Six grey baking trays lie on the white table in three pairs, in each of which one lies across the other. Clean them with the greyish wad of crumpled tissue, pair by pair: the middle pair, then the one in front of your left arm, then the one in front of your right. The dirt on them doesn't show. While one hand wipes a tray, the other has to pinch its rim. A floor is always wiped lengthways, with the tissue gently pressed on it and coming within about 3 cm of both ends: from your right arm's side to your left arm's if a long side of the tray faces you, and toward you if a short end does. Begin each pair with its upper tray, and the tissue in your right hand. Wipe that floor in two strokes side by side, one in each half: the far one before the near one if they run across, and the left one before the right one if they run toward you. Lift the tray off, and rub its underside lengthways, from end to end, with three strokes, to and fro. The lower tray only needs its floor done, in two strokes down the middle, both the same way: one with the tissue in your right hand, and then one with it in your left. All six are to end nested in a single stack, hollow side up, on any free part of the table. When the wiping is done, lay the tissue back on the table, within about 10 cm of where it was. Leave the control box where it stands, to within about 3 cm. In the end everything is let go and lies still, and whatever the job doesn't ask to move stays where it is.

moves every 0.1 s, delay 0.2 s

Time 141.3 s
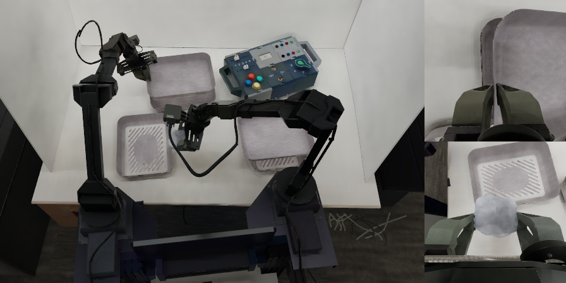C559 R469766411444583502493498400055 L437783488532595498406532487002

hold
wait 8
R492505501 L499505500
R485509503499499499490 L498510501501501501499
R466520507 L498518501
R450528511499499498490 L498524500500501502499
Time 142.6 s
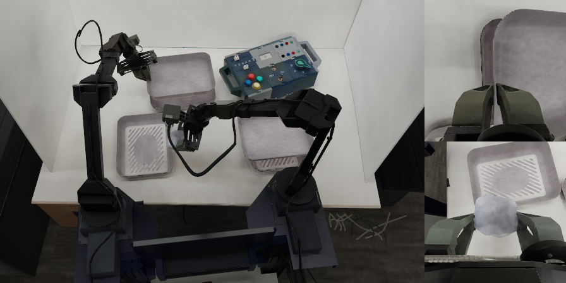C559 R467767411445583502493497400055 L437782489532595499406532487002

R441533512500499499490 L498530497
R439534513 L499533495497501501499
R447529512502499502490 L501529494497501501499
R455523510502499503490 L501526493497501500499
R469513507502500503490 L501520493
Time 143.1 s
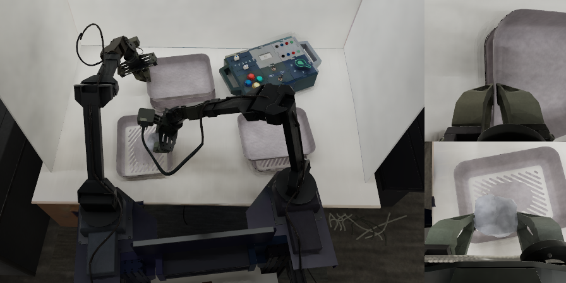C559 R446781417447585500493496400055 L436787491530595502406530488002

R478507504 L501517493497501500499
R488501501 L500515493497501500514
R493497500 L500513494497501500514
R497494499 L501513493497501500510
R498495500 L500514493497501501500
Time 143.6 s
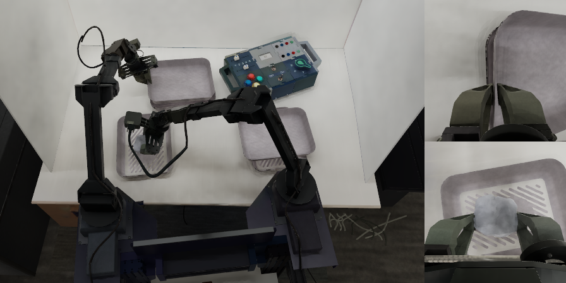C559 R435788419445584501493497400055 L436790491531595502406531488009

R498496500 L501512494
R498495499 L500508496
R498495500 L501505497
R498496499 L499498498
R499496499 L499494498
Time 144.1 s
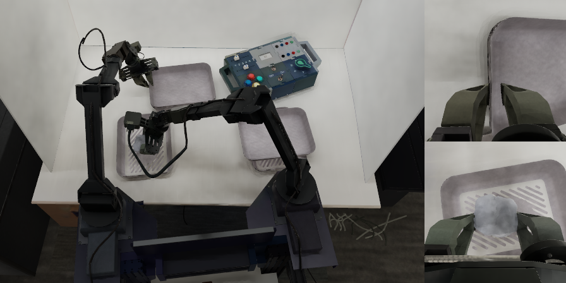C559 R435788419445584501493497400055 L436792489530595500405530488015

R499495500 L499486498
R499496501 L498478500
R499496501 L498476502
R499496502 L497475505
R499496501 L497479507504498500485
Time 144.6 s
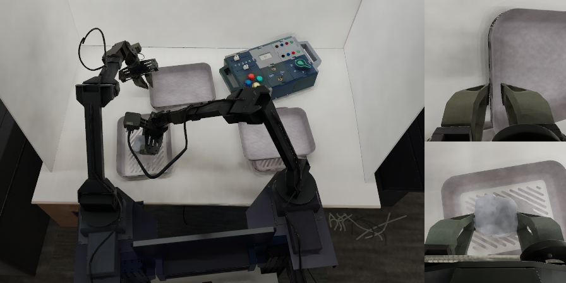C559 R435787419445584501494497400055 L436792487530595496405530488015

L497484507504498500485
L496489508504498500500
L496494506503499500500
L496499504
L497506503
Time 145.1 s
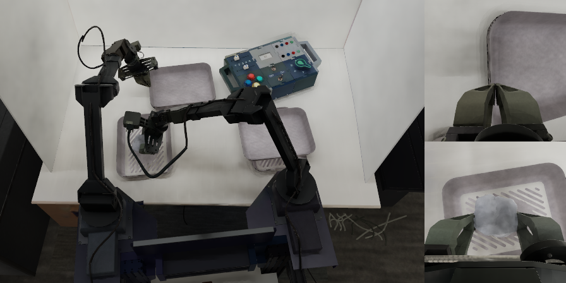C559 R434786419445583501494498400055 L436790488530595497405530488000

L497506503
L497508502
L498507501
L497508499
L497499499499499500520
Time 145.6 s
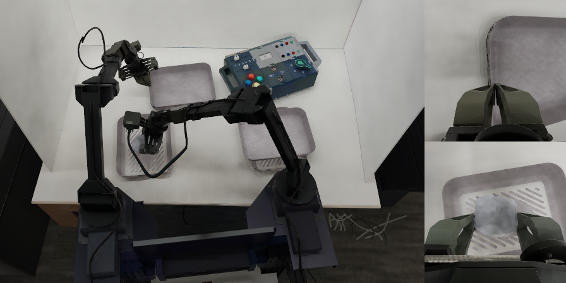C559 R434786419445583501494498400055 L436791489530595500405530489000

L497491499499499500520
L494477496499499500525
L488463494499499501513
L483459482501500500506
L479462471503501500500
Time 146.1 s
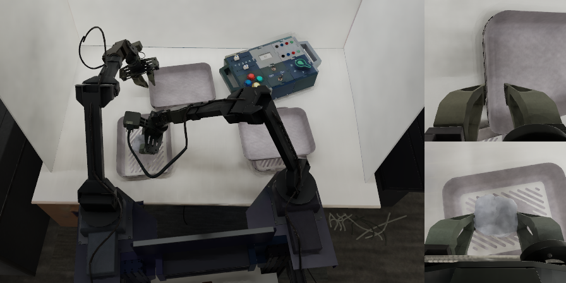C559 R434786419445583501494498400055 L437789487531595497405530490026

L472473454503501499500
L469480443503502499500
L466487436504501499500
L465493432504500499500
L466503430
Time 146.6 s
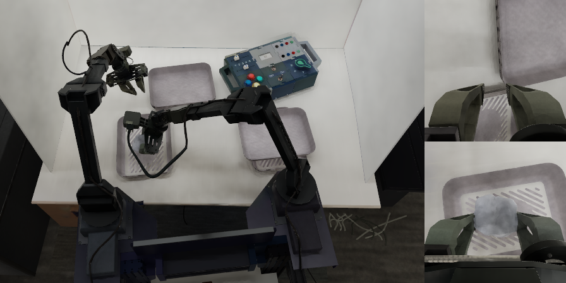C559 R434786419445583501494498400055 L428780468531595496405531495029

L466510430
L469516435500497500500
L472519440499496500500
L478519451498495500500
L481518460498495499500
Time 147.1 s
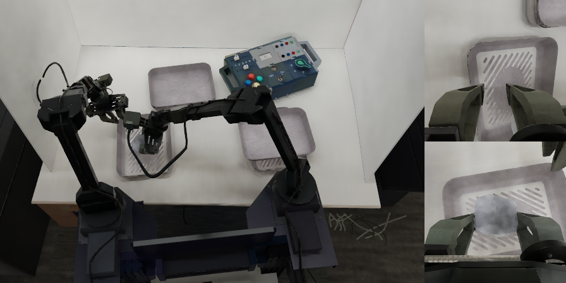C559 R434786419445583501494498400055 L415783438532595498405532497029

L488513473498496499500
L491510481498496499500
L495505490499497500500
L497502495
L498501498
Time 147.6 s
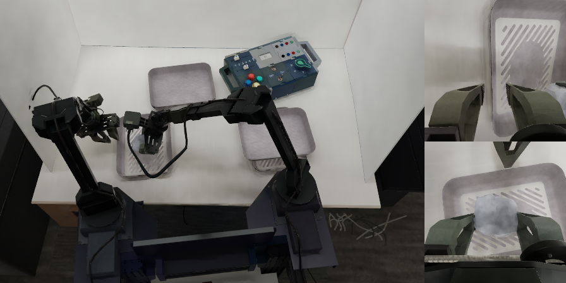C559 R434786419445583501494498400055 L410789425533594497406532492029

L498501498
L498500498
L498500499
hold
hold
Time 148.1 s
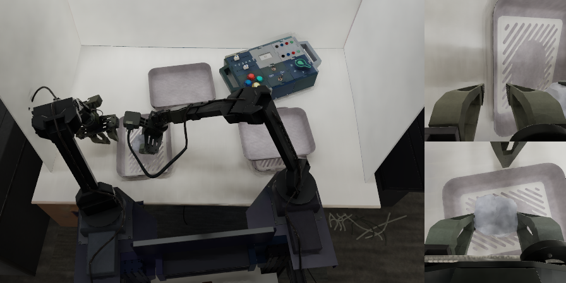C559 R434786419445583501494498400055 L409789424533595498406532491029

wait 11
R500503506 L502505500
R499505513 L503511501
R499512528500500499490 L507519500
R499521543499501498490 L509525499
R499526549498501498490 L511526498
R499526551 L511526499
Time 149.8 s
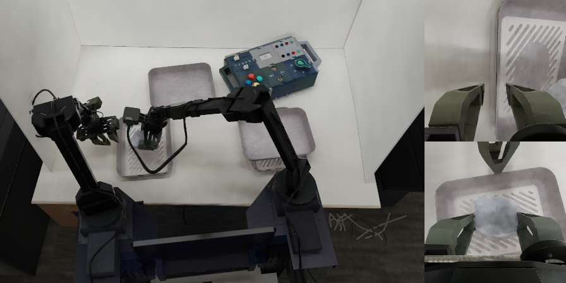C559 R433786423443582502494498400055 L409792424532595499406532489029

R499525541 L510521499
R499523532 L508516498
R499524519 L506510497
R499525510 L504506498
R499522503 L504504498500502499470
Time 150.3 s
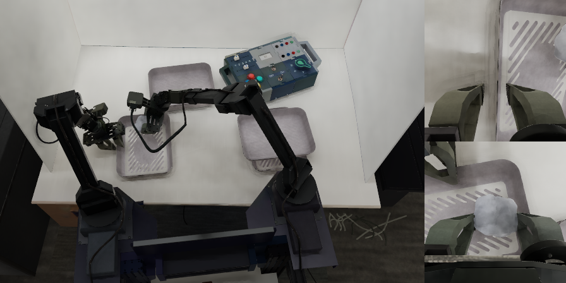C559 R433794444444583502492497400055 L412801424532595499406532489029

R500520501 L504503498500503499470
R501514500 L503503498499502500484
R501510499 L503503498
R501507499 L503503498
R501507498 L502502499
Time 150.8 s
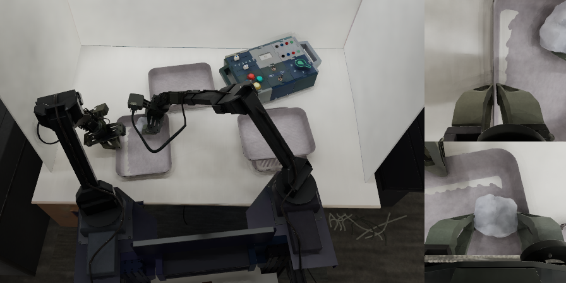C559 R432800446444583501493497400055 L413802424533594499406533490002

R501507499 L503503498
R500506499 L502503498
R501505499 L502503498
L503503498
L503502498
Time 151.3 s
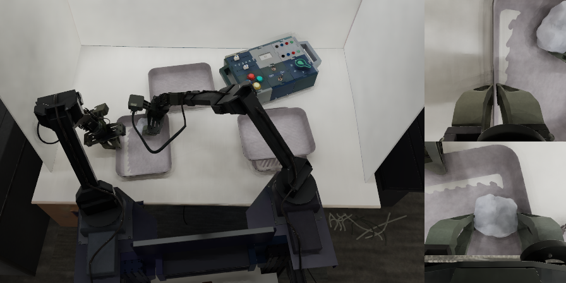C559 R432801446445583501493497400055 L413802424533594499406532490002

L503503498
L503503498
L502503498
L502503498
L502502499
L503503498
L502503498
L503502498
L503502499
L502503498
R498504500501500500490 L503503498
R496510500 L503503498
R497510501 L502503498
R499507499 L502503498
R501507497500498500490 L503503497
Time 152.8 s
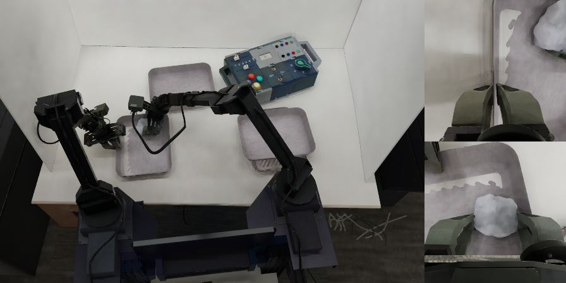C559 R431803447444583501493497400055 L413802424533595499406532490002

R501506494500497500490 L502503498
R505506480500495499490 L502503498
R507509464499492498490 L503502498
R505506465499492499490 L502503498
R505507457498492498490 L503503497
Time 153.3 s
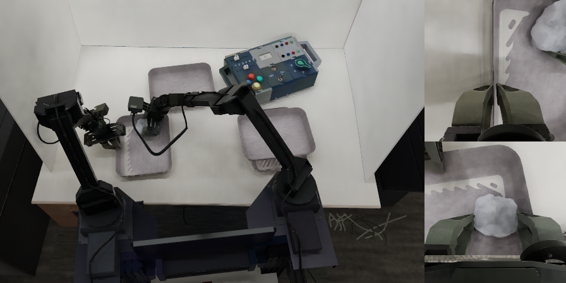C559 R431803445443582501497499400055 L413802424533595499406532490002

R506507452498492498490 L503503497
R507508445498491498490 L502503498
R507507443498490498490 L503503497
R508508443498490497490 L503503497
R509508445498491497490 L502503498
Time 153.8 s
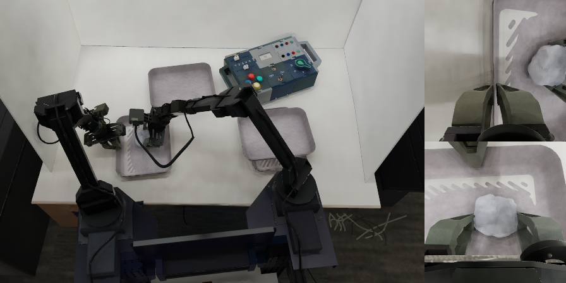C559 R432803432442581495507499400055 L413802424533595499406532490002

R509508444499490497490 L502503498
R510508443499489497490 L503502498
R509508453498491497490 L502503498
R509509464498491497490 L502503498
R509508472499491497490 L502503498
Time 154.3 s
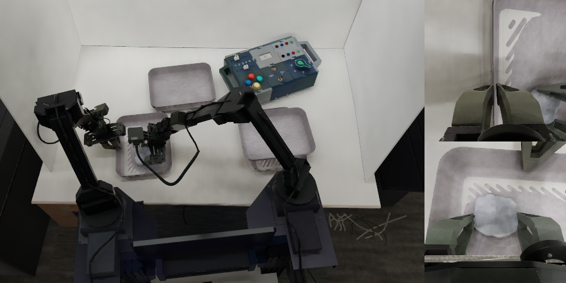C559 R433803413443582488519499402055 L413802424533595499406532490002

R509507477498493497490 L502503498
R508507481498495497490 L502503498
R507497488499497498490 L503503497
R506488493499497498490 L502503498
R504480504499498498490 L503502498
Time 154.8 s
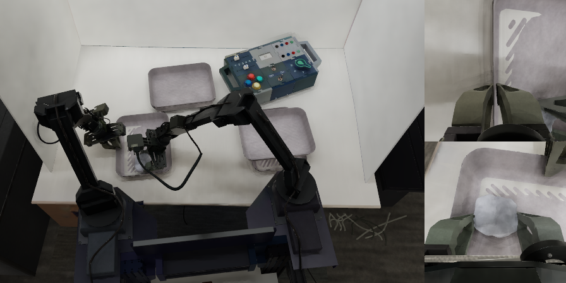C559 R434803408445582484526499404055 L413802424533595499406532490002

R500473519 L503502498
R499478519 L502503498
R500487513 L503503497
R499494504 L503503497
R498496499 L503502498
